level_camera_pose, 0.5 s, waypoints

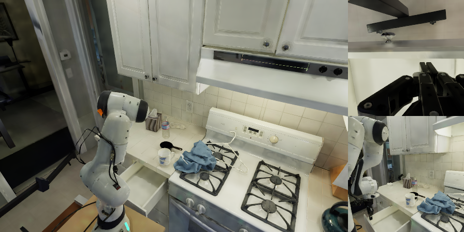R -374 1029 821, 13 97 -20, -78 23 58, 2. Camera 980, 0 52 86, 100 0 0
R406757455513597480422523558002

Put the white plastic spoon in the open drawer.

R427736470514597481448523582017
